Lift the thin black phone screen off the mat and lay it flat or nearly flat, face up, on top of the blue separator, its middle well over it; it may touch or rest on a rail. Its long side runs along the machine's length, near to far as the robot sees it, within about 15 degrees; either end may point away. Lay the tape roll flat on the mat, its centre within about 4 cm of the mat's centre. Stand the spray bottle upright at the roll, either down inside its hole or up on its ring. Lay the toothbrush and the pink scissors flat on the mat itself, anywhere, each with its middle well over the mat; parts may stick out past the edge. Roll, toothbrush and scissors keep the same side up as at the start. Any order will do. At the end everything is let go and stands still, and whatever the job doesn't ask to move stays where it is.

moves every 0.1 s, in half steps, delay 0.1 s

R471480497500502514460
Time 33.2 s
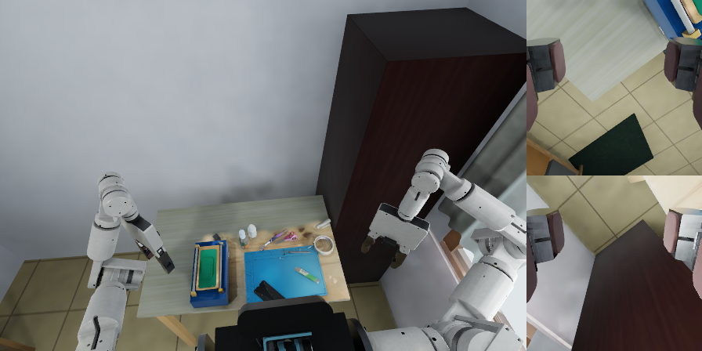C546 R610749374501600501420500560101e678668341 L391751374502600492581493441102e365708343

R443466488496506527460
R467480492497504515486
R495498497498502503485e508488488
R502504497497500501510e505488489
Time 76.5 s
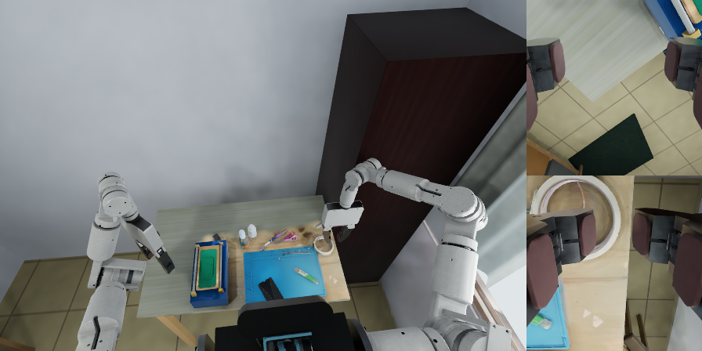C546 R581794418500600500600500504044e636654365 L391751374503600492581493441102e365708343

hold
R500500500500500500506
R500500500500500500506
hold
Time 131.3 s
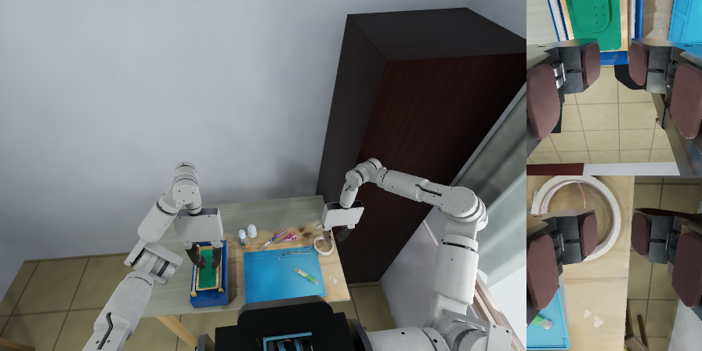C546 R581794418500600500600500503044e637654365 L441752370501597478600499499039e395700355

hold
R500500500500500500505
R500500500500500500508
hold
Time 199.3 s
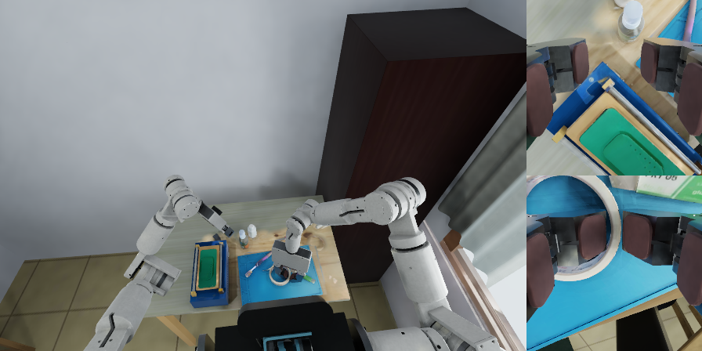C546 R523808377500600500592500460016e575637354 L452759414520596522573500432060e391713351

hold
hold
hold
hold
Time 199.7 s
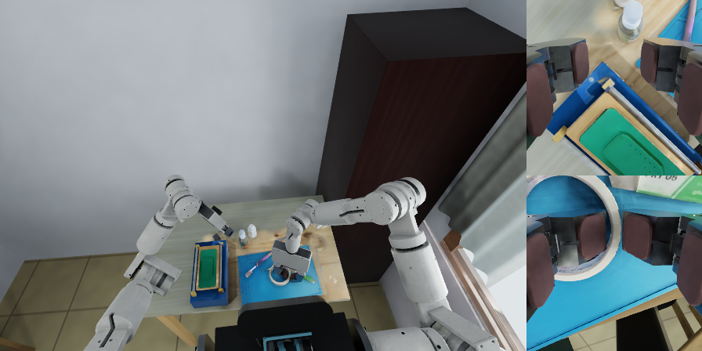C546 R523808377500600500592500460016e575637354 L452759414520596522573500432060e391713351

hold
hold
hold
hold
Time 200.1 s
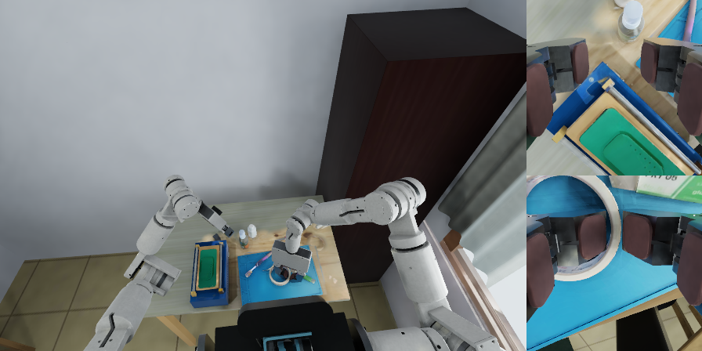C546 R523808377500600500592500460016e575637354 L452759414520596522573500432060e391713351

hold
hold
hold
hold
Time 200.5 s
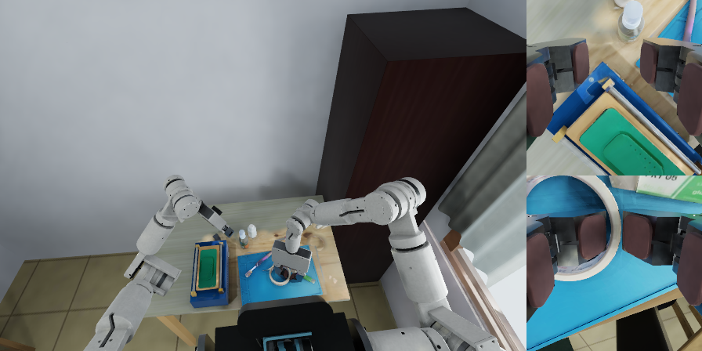C546 R523808377500600500592500460016e575637354 L452759414520596522573500432059e391713351

hold
hold
hold
hold
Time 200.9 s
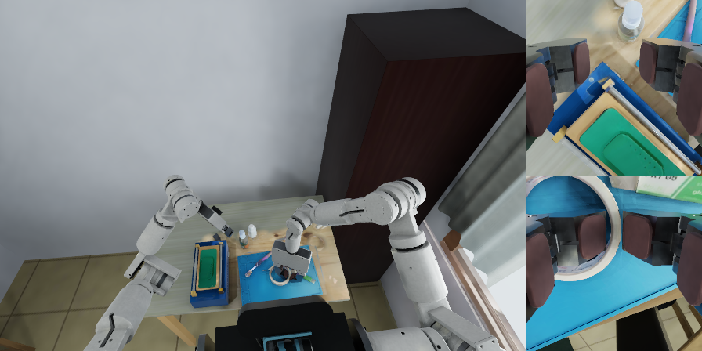C546 R523808377500600500592500460016e575637354 L452759414520596522573500432059e391713351

hold
hold
hold
hold
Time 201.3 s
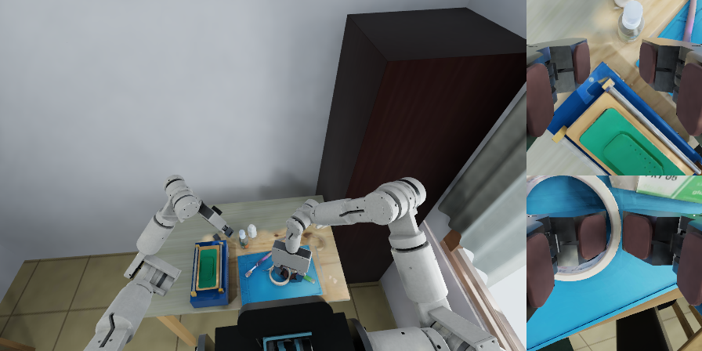C546 R523808377500600500592500460016e575637354 L452759414520596522573500432059e391713351

hold
hold
R500502500500500500524
R500500500500500500524
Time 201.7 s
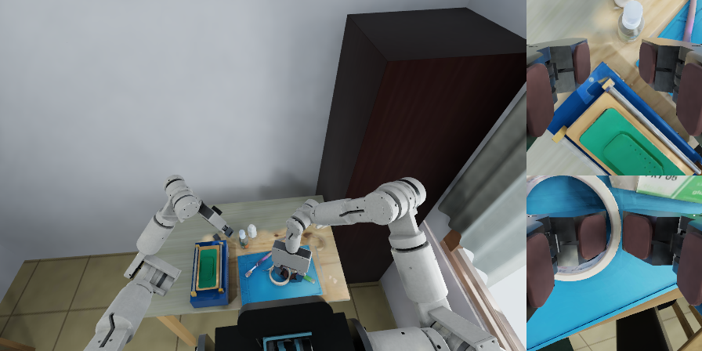C546 R523808378500600500592500460025e575637354 L452759414520596522573500432058e391713351

R500500500500500500507
R500500500500500500507
hold
hold
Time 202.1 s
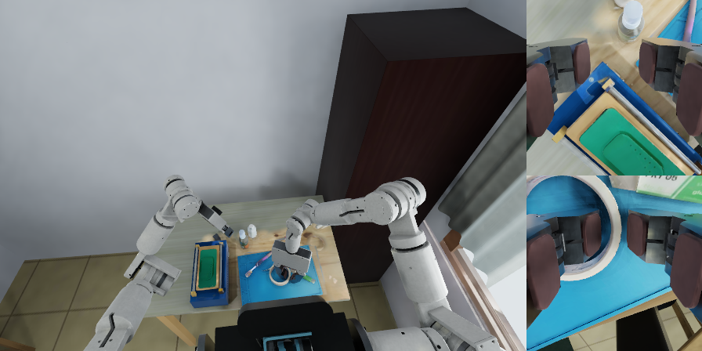C546 R523808378500600500592500460032e575637354 L452759414520596521573500432058e391713351

R500500500500500500511
hold
hold
R500500500500500500511
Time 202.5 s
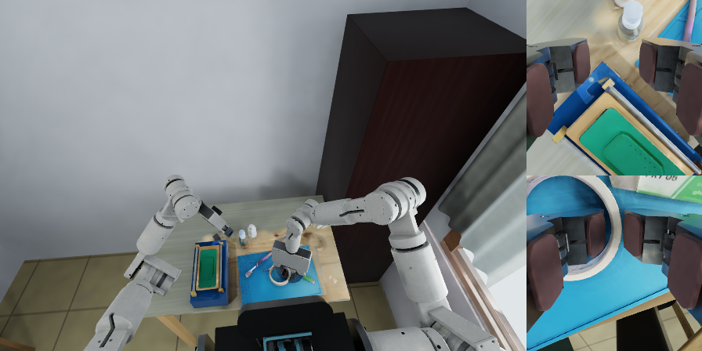C546 R523808378500600500592500460034e575637354 L452759414520596521573500432057e391713351

hold
hold
R500500500500500500506
R500500500500500500510
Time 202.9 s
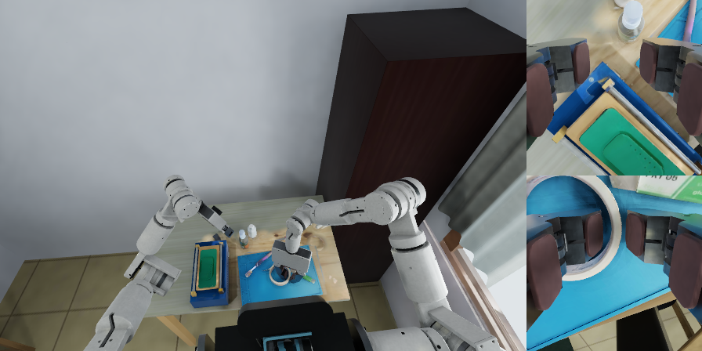C546 R523808378500600500592500460036e575637354 L452759414520596521573500432057e391713351

hold
hold
R500500500500500500511
hold
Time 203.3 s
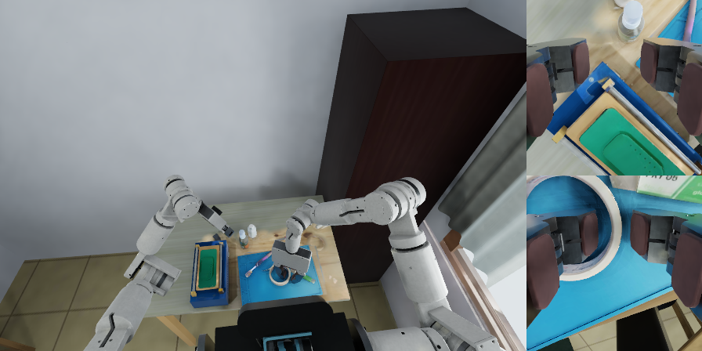C546 R523808378500600500592500460041e575637354 L452759414520596521573500432057e391713351

hold
R500500500500500500506
R500500500500500500508
hold
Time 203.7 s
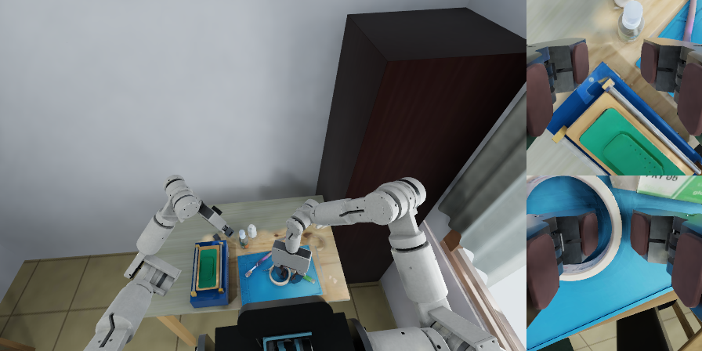C546 R523808378500600500592500460039e575637354 L452759414520596521573500432058e391713351

hold
R500500500500500500512
hold
hold
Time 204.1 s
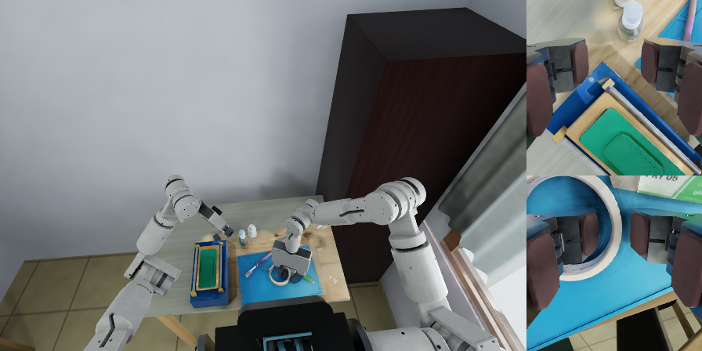C546 R523808378500600500592500460036e575637354 L452759414520596521573500432059e391713351

R500500500500500500506
R500500500500500500508
hold
hold
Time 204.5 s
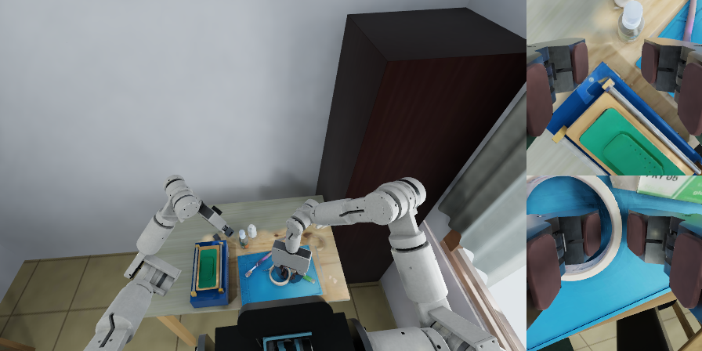C546 R523808378500600500592500460026e575637354 L452759414520596521573500432058e391713351

R500500500500500500513
hold
hold
R500502500500500500513
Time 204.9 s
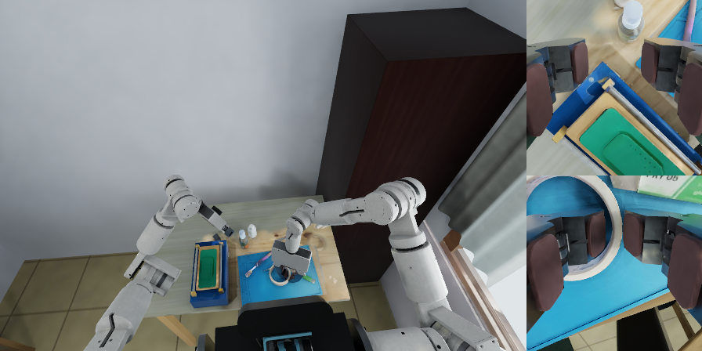C546 R523808378500600500592500460034e575637354 L452759414520596521573500432059e391713351

hold
hold
R500500500500500500508
hold
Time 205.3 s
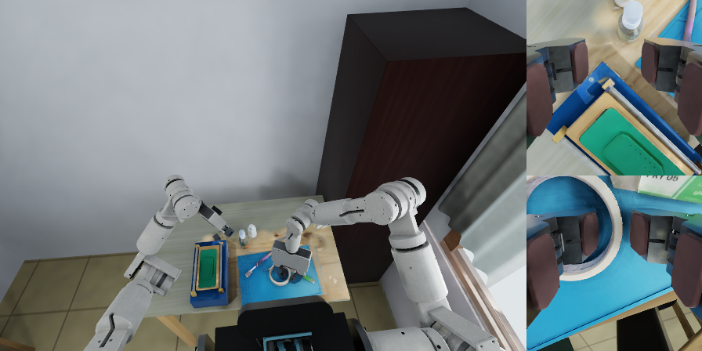C546 R523808378500600500592500460041e575637354 L452759414520596521573500432059e391713351

hold
R500500500500500500507
R498500499500500500507
hold
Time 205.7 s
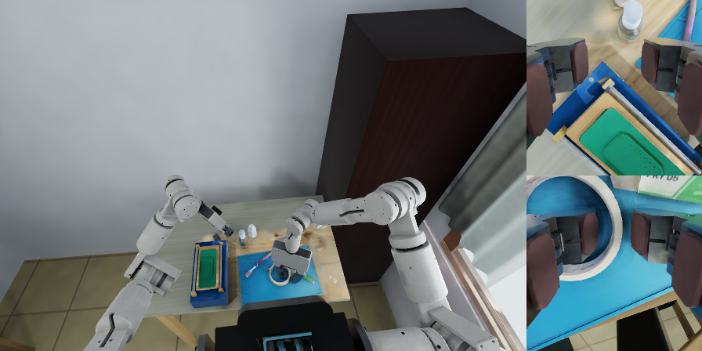C546 R523808378500600500592500460038e575636354 L452759414520596521573500432060e391713351

R500476500
R500452500500500500512
R499448512500502500539
R501450520500506500538
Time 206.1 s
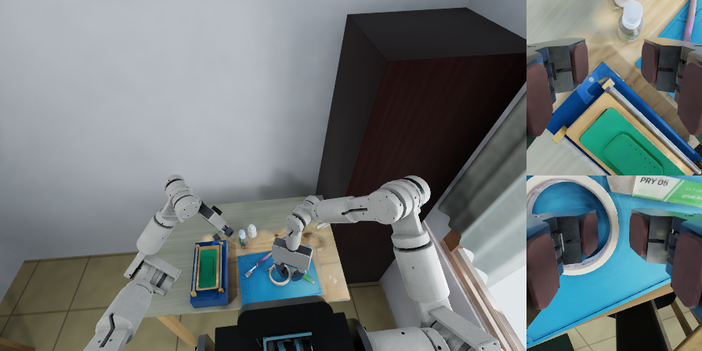C546 R524802378501600500591500459052e576633353 L452759414520596521573500432060e391713351

R501458534500516500512
R501462549502522501500e520500509
R500480529502512501500e517504511
R498496506
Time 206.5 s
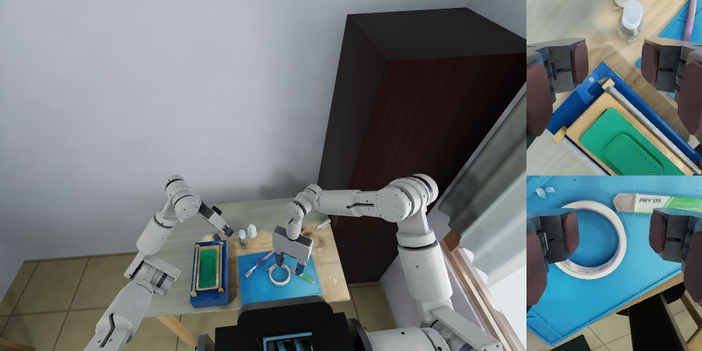C546 R524793386500600501586500449075e579631352 L452759414520596521573500432060e391713351

hold
R500500500500500500508
hold
hold
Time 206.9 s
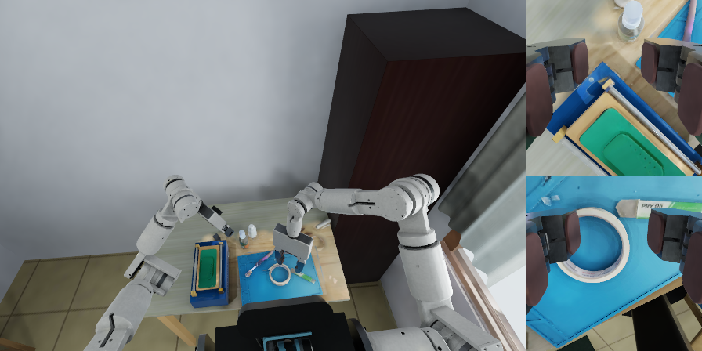C546 R524793386500600501586501449072e580631353 L452759414520596521573500432060e391713351

R500500500500500500507
hold
hold
hold
